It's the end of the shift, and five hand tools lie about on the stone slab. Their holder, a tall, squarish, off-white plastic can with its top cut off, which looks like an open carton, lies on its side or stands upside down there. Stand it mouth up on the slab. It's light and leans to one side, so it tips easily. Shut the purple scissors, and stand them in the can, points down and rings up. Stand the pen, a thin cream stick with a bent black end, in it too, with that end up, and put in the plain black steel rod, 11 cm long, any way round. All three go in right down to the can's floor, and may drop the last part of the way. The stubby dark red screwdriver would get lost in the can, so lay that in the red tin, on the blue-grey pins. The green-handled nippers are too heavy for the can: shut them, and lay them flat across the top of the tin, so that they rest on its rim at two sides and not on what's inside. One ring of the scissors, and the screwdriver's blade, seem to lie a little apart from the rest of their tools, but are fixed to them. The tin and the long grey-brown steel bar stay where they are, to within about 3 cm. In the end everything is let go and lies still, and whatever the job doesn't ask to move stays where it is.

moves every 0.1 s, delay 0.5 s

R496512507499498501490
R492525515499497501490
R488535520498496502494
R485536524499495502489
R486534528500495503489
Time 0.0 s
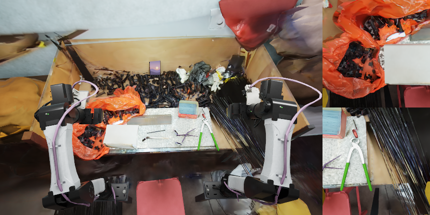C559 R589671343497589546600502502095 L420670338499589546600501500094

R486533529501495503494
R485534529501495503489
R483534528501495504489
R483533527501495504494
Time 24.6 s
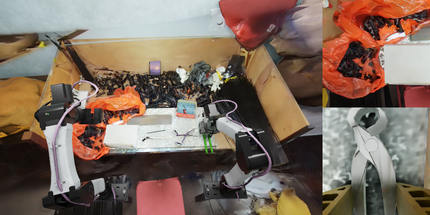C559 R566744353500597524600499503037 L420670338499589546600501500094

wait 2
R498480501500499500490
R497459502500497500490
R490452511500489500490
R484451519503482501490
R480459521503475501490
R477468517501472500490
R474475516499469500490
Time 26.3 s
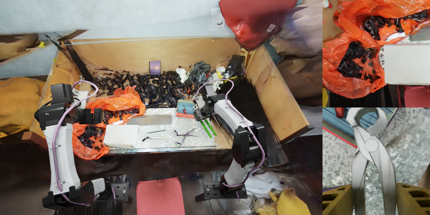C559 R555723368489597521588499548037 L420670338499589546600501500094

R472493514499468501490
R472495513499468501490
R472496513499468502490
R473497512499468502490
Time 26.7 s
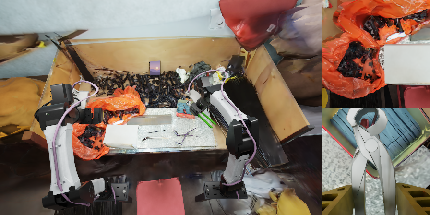C559 R548720376484597517571499571037 L420670338499589546600501500094

R475497508498470502490
R480497502497476501490
R485501494497482501490
R489504489496487501490
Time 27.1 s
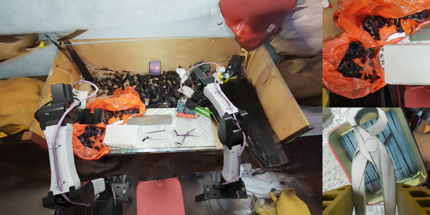C559 R540721385480597513547498588037 L420670338499589546600501500094

R491505489496490502490
R491506493497492502490
R490507495498494502490
R490504497499495502490
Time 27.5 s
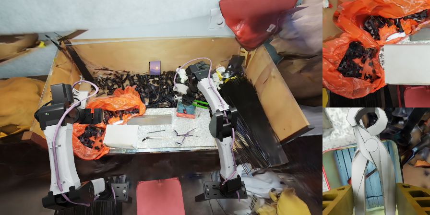C559 R534722391478597509526497597037 L420670338499589546600501500094

R489502498500495503490
R489502499500495503490
R490501499500495503490
R490499498500496503490
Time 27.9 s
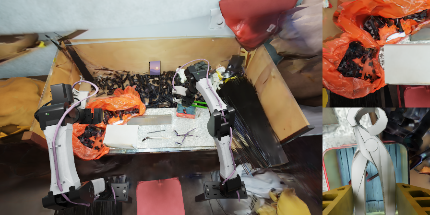C559 R534726390478598504519500598037 L420670338499589546600501500094

R490495498501497503490
R490493498501498503490
R491493498501498503490
R491493497501498503490
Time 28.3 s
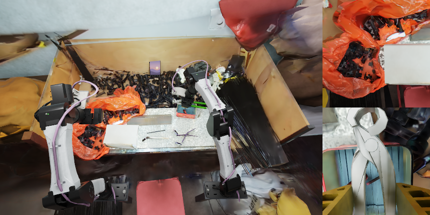C559 R534728390479598503517501599037 L420670338499589546600501500094

R492493497501498503490
R494493498
R498494498
R501494499
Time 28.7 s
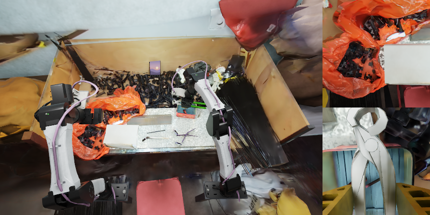C559 R533729390478598502516501599037 L420670338499589546600501500094

R502494499
R502492500
R502492500
R501492501
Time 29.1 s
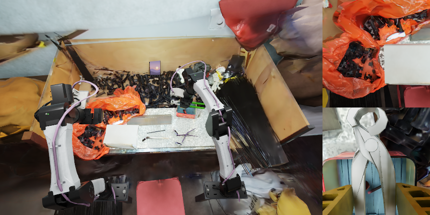C559 R531728389476597502514501599037 L420670338499589546600501500094

R501493501
R501496501
hold
hold
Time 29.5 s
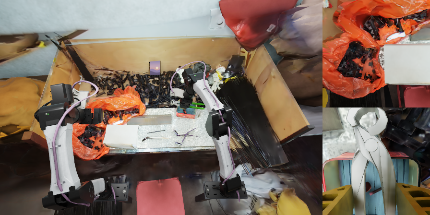C559 R531729389476597501514502599037 L420670338499589546600501500094

hold
R501506499
R501510498
R501513497
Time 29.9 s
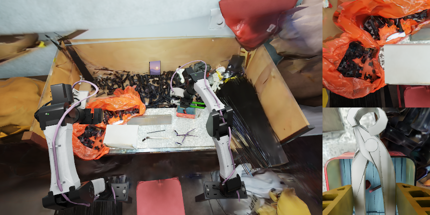C559 R531727389476597503514501599037 L420670338499589546600501500094

R500509500
R499507502
R499505503
R500507501
R500509501
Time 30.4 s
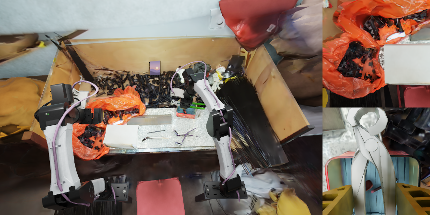C559 R531729387476597501514502599037 L420670338499589546600501500094

R500508501
R499507501
R499507502
R499507501
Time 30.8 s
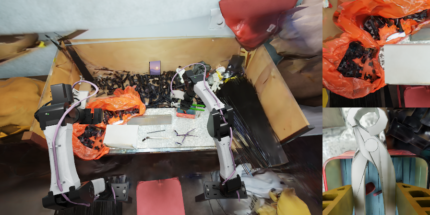C559 R531731387476597502514502599037 L420670338499589546600501500094

R499507501
R499507501
R500507501
R500507500
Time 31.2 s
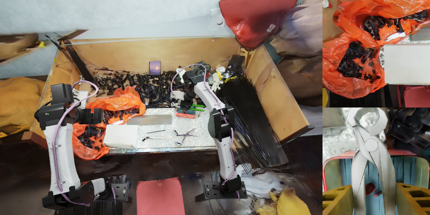C559 R531731387476597503514501599037 L420670338499589546600501500094

R500507500
R500507500
R500507500
R500506500
R500506500
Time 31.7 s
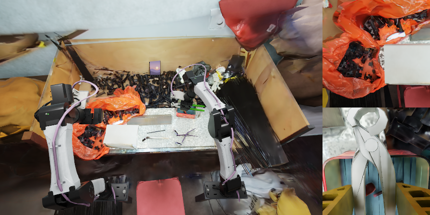C559 R532731387476597503514500599037 L420670338499589546600501500094

R500506500
R500506500
R500506500
R500506500
R500506500
R500505500
R500505500
R500505499
R500505499
R500504499
R500504500
R500504499
R500503499
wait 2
R500501499499500500516
R500501499499500500516
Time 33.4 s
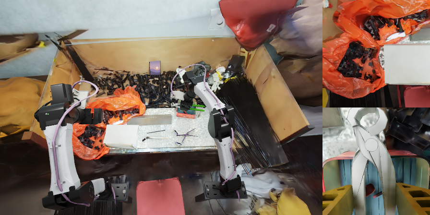C559 R531732387476597503514501599037 L420670338499589546600501500094

R500501499499500500515
R501495497
R501489498
R501488498
R501488498
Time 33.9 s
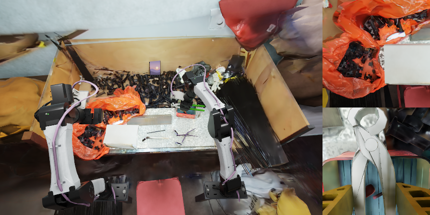C559 R531734388475597503514500599051 L420670338499589546600501500094

R500488499
R500488500
R500488502
R500489502
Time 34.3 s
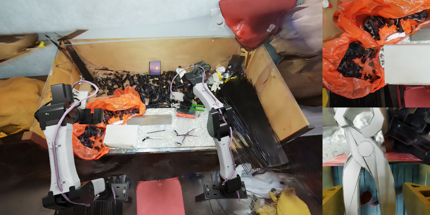C559 R531736388476597502514502599052 L420670338499589546600501500094

R499490503
R500493502
R500496502
hold
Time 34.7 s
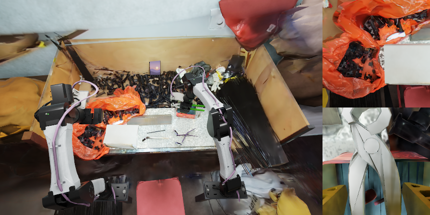C559 R532736387476597500514503599052 L420670338499589546600501500094

R500503500
R500503500
R500503500
R500503500
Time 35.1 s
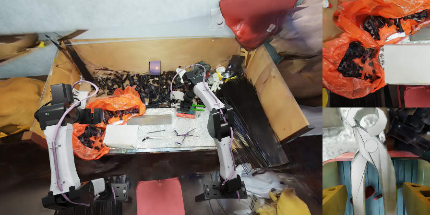C559 R531732387475597503514501599052 L420670338499589546600501500094

R500503500
R500503500
R500503500
R500503500
R500503500
R503482498
R505462496500499499500
R505461481501493497500
R504472465500487494500
R506494448497482490505
R502501448499479489505
R499503461501481491500
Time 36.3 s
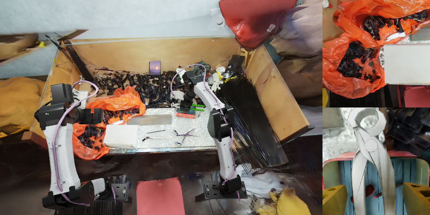C559 R531729388475597503514500599052 L420670338499589546600501500094

R500503466504481491500
R501503468505481491500
R503503470505483492500
R501501469505482492506
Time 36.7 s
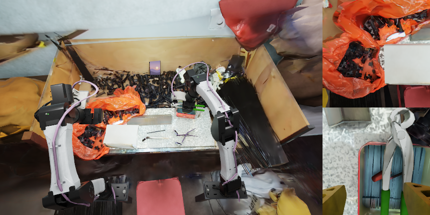C559 R532722375480598498501502600056 L420670338499589546600501500094

R501501471505483492506
R502503471504483492500
R502502481504488494500
R503502485504490494500
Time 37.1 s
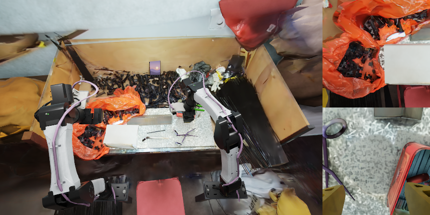C559 R532724362487599496482502598056 L420670338499589546600501500094

R504502487504491494500
R504502486503491494500
R503501486502492495500
R503500489502493495500
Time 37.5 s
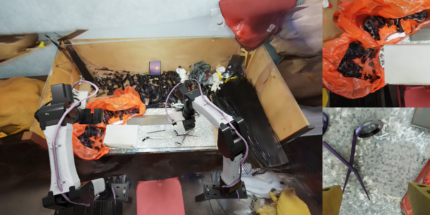C559 R531724352493600497467501594061 L420670338499589546600501500094

R503501490502494496500
R503501490502494496500
R503501490501494496500
R503501490501494495500
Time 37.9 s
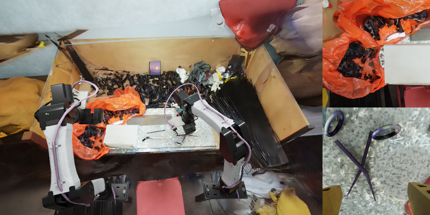C559 R531725348496600498460500592061 L420670338499589546600501500094

R503501493501496496500
R504501495501497496500
R505500497501498497500
R505500498501498497500
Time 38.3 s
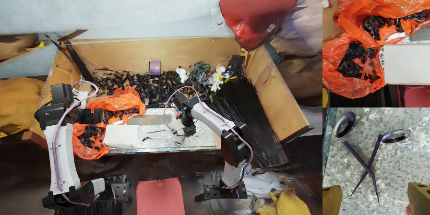C559 R531725345498600499456500590061 L420670338499589546600501500094

R504500498501498497500
R504500498501499497500
R503500498
R503500498
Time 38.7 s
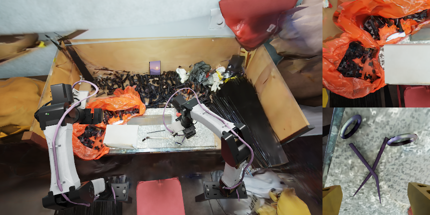C559 R531726344499600499454500589061 L420670338499589546600501500094

R502500499
hold
hold
hold
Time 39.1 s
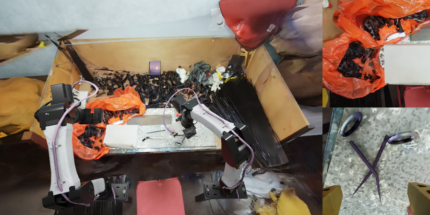C559 R531726344500600500453500588061 L420670338499589546600501500094

R500515498
R501529497
R500530498
R497529502501499501500
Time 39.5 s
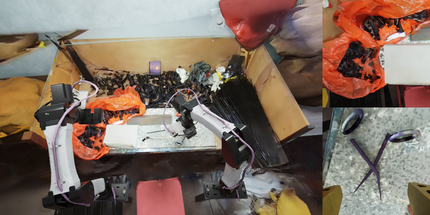C559 R532726344501600501453500588061 L420670338499589546600501500094

R494527506502499502500
R495529504
R496526503
R496525503
R496523503
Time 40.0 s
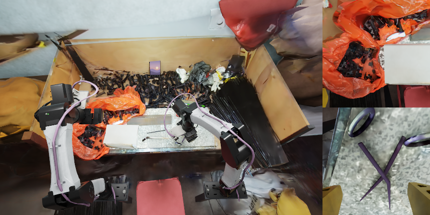C559 R534732341502600499453502588061 L420670338499589546600501500094

R497522502
R498518502
R498517501
R499518501
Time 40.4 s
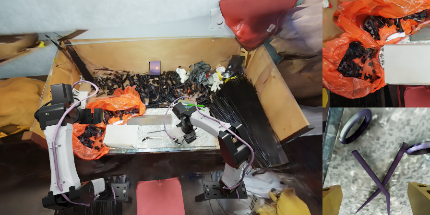C559 R533738341501600501452500588061 L420670338499589546600501500094

R499520500
R499521500
R499517500
R499514500
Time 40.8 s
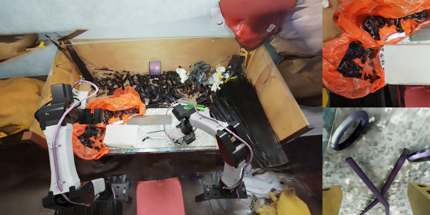C559 R533741342501600502452499588061 L420670338499589546600501500094

R499511500
R500511499
R500511499
R500511499
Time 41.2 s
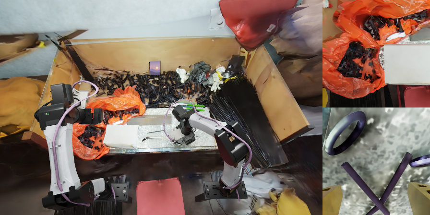C559 R533743342501600501452499588061 L420670338499589546600501500094

R500509499
R500506499
R500505499
R500505499
